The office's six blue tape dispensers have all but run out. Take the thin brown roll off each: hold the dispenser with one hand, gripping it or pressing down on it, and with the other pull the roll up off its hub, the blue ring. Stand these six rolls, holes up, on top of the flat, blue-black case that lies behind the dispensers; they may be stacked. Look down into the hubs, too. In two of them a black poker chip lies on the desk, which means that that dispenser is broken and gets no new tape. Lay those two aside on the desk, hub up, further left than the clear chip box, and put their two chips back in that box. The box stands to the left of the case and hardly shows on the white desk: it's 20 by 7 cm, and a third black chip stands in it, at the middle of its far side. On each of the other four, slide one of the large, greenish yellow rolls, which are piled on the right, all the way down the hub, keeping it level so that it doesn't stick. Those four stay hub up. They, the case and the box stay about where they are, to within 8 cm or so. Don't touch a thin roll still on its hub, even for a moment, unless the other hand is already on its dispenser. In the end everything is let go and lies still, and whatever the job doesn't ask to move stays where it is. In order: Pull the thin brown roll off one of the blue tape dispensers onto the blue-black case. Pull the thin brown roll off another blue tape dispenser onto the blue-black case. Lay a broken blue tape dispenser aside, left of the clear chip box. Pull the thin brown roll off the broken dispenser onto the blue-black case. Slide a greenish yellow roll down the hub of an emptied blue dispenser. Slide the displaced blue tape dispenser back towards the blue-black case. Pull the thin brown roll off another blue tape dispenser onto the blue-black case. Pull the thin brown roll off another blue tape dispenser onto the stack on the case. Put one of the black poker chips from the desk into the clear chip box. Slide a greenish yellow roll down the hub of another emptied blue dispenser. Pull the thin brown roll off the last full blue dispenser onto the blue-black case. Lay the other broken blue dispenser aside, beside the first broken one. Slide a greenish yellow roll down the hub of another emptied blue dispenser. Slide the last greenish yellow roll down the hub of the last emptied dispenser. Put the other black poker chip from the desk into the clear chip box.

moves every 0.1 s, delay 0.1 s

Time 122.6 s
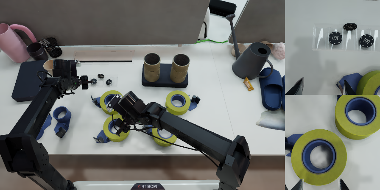C559 R471676322451582530555503583041 L419676371498579561600500504048

hold
hold
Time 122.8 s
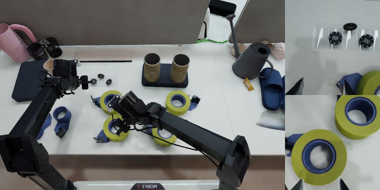C559 R471676322451582530555503583041 L419676371498579561600500504048

done
